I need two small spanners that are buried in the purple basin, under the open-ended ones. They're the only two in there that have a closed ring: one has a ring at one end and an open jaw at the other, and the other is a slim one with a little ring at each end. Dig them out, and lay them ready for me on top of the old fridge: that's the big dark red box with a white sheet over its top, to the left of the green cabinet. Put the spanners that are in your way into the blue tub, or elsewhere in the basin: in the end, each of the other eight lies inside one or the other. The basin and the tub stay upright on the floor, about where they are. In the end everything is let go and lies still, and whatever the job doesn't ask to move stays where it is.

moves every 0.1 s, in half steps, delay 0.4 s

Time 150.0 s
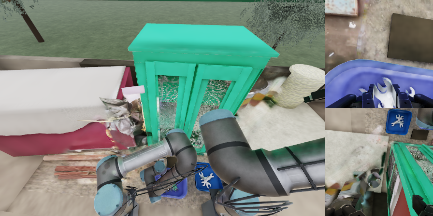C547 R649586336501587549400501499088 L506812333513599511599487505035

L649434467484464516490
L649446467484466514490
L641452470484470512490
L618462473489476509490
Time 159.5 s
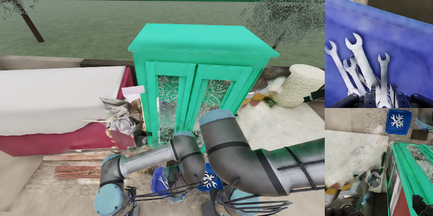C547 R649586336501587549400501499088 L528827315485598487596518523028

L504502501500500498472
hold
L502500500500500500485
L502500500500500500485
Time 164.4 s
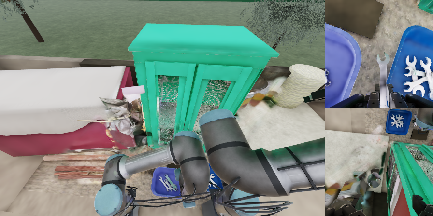C547 R649586336501587549400501499088 L574802319515599508595484525015

L562608506
L538594503
L520580501
L510556499500500502514
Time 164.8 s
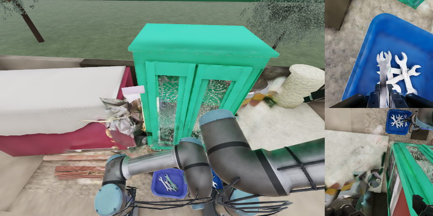C547 R649586336501587549400501499088 L593812320520597511594477524015

L504536499500500502511
L500522498500500502511
L498514498500500502511
L496508498
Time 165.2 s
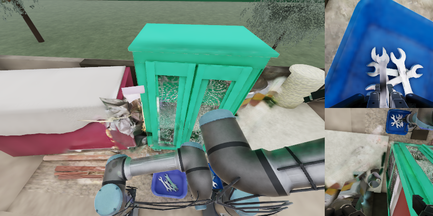C547 R649586336501587549400501499088 L597821321521597512594477524015

L496506499
L498504500
hold
hold
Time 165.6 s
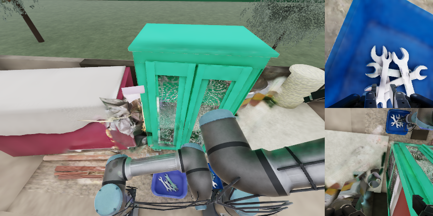C547 R649586336501587549400501499088 L597824321520597511594478525026

hold
hold
hold
hold
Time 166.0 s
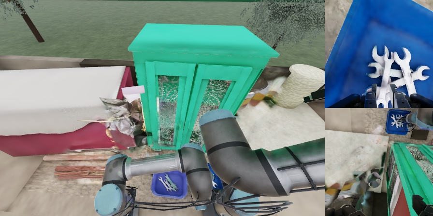C547 R649586336501587549400501499088 L597824321519597511595478524026

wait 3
L494478497
L491458495
L473428492
L457406490
L420400492500500498511
L390402496500500498511
L367418501500512500511
L352434503500524500511
L364452505498548500500
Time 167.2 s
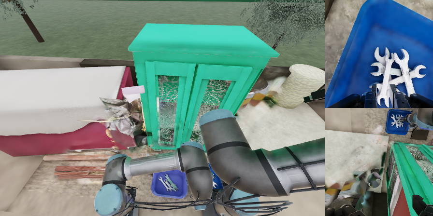C547 R649586336501587549400501499088 L593816320520597511595478524026

L381466503498570502500
L401476501498586502500
L413482501498598502500
L423486500500602502500
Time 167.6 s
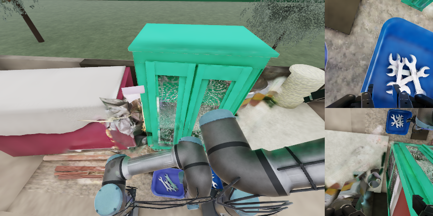C547 R649586336501587549400501499088 L575806320521597509596478515037

L430490499500606502500
L436492498500606502500
L438494498500608502500
L438496496500608502500
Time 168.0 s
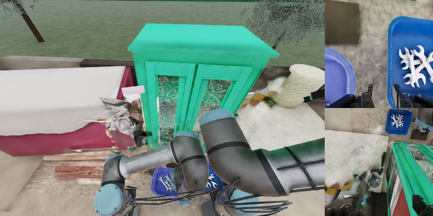C547 R649586336501587549400501499088 L564803320521598500595479478037

L440496496500608502500
L440498496500606502500
L440498496500606502500
L440500496502606502500
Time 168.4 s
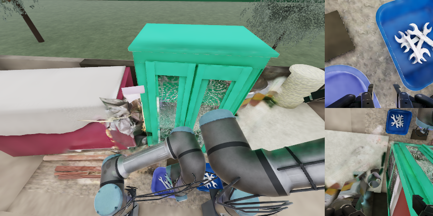C547 R649586336501587549400501499088 L556803320518598491576480438037

L440502496502606502500
L440502496502608502500
L440502496502608502500
L440504496502608502500
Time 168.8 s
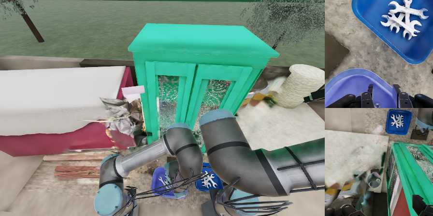C547 R649586336501587549400501499088 L549803320511598485542481411037

L438504496502608502500
L436508498502606500500
L434510498502606500500
L430514497504606501500
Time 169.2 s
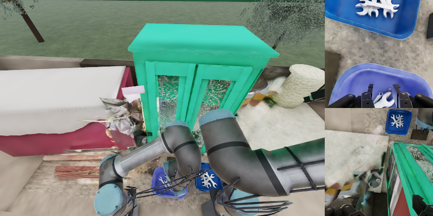C547 R649586336501587549400501499088 L542803319504598482504482402037

L428518497504608501500
L430522497504598501500
L432526495502590500500
L450522498502564500500
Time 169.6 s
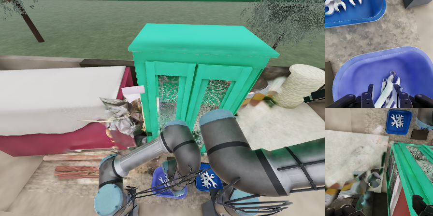C547 R649586336501587549400501499088 L534804319495599484456483412037

L466516498500542500500
L480510497500522500500
L488506498500512502500
L494504499
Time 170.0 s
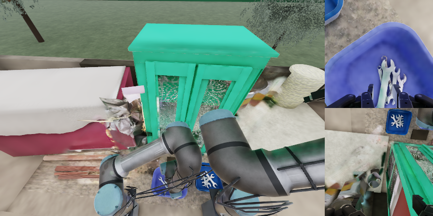C547 R649586336501587549400501499088 L526807319490599488427485434037

L496502499
L496502499
hold
hold
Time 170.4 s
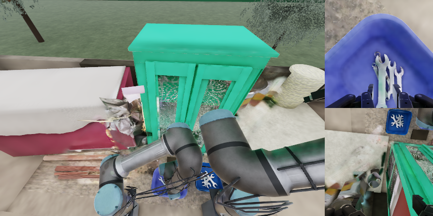C547 R649586336501587549400501499088 L524807318489599489422484439037

hold
hold
L500516500
L498530498
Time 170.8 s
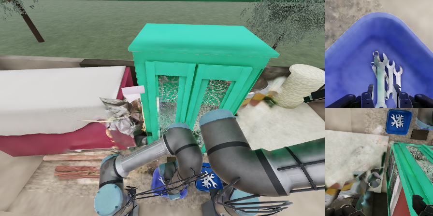C547 R649586336501587549400501499088 L524808318488599489422484440037

L494550497
L493564495502500502500
L491574495
L489580495
L489578495
L489574495
L491564495
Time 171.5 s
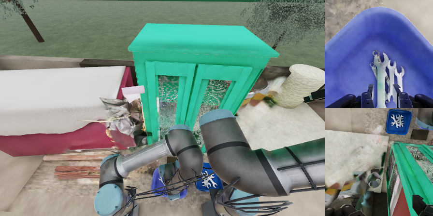C547 R649586336501587549400501499088 L523815318488599489422483440037

L493556495
L495544495
L496534498
L498522498
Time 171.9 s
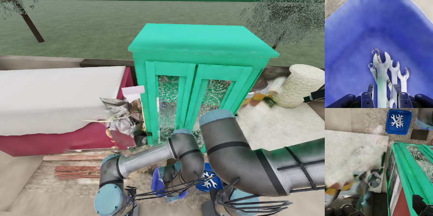C547 R649586336501587549400501499088 L522823317487599489422483440037

L498514498
L500508498500500502463
L500504500500500502463
L500502500500500502463
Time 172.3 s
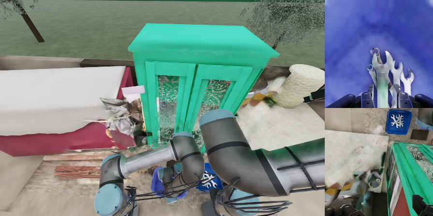C547 R649586336501587549400501499088 L521829317487599490422483440037

hold
L500500500500500500476
L500500500500500500476
L500500500500500500476
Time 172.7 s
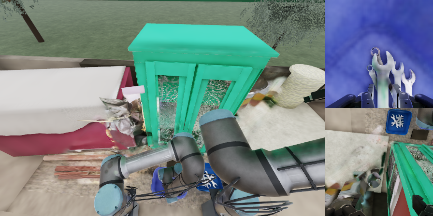C547 R649586336501587549400501499088 L521829317486599489422483440024

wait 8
L500488500
L500474500
L500448502
L504424502
L505394505
L509370507
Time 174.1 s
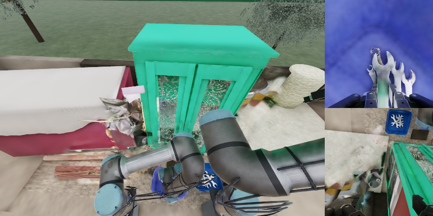C547 R649586336501587549400501499088 L521829317486598489422482440024

L524358519502500496490
L536350531505500493490
L560364552510500485490
L580378569515500480490
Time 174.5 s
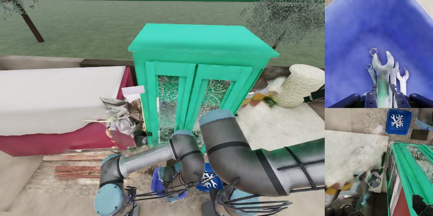C547 R649586336501587549400501499088 L521820317486598489422482440024

L587402576517500478490
L589422576517500480490
L580440567512500483490
L569454557510500487490
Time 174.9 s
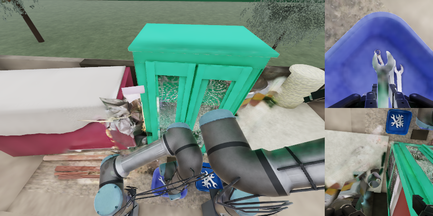C547 R649586336501587549400501499088 L528801322491599493422488439024

L549468541507500491490
L531480526505500495490
L518488516
L511492509
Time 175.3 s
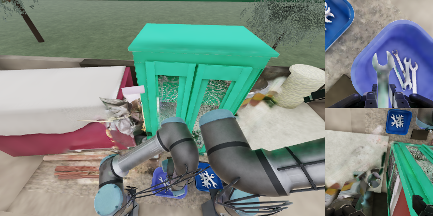C547 R649586336501587549400501499088 L536794330497600498421497439024

L505494505
L503494504
L504496502
L502496502
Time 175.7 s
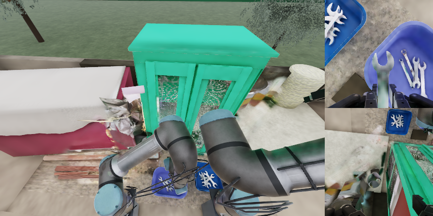C547 R649586336501587549400501499088 L540792332499600500421499439024

hold
hold
hold
hold
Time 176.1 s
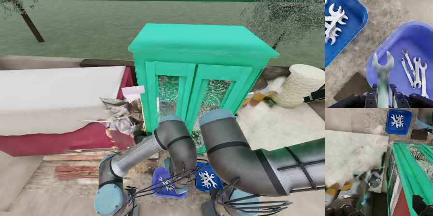C547 R649586336501587549400501499088 L540792333499600500421500439024

hold
L518504502501504496490
L535506509501508494490
L565510514502514488490
L586514519504522484490
L617520519505530476490
L639522518506538470490
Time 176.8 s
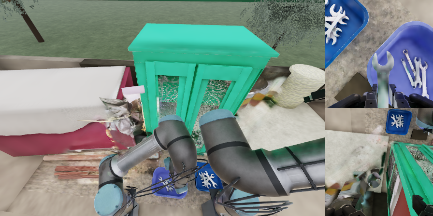C547 R649586336501587549400501499088 L542791334501600501420501440024

L661528505506538470490
L676534494504536470490
L681540473503526478490
L679548454502516486490
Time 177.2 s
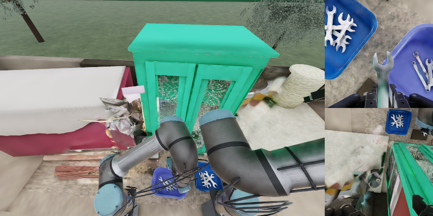C547 R649586336501587549400501499088 L555793336510599502414509449024

L662564446501508492490
L645580442
L613598450
L588612461
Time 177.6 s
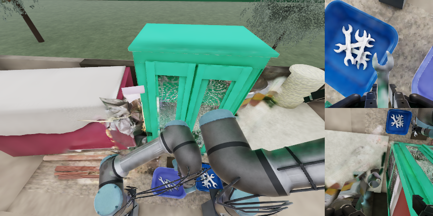C547 R649586336501587549400501499088 L577798334520598501410519460024

L558612473
L539610483
L522592489
L513576494
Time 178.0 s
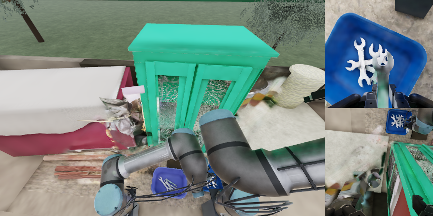C547 R649586336501587549400501499088 L592808328521598501410520461024

L506552497500500500514
L502534498500500500513
L500520498500500500513
L500512498500500500513
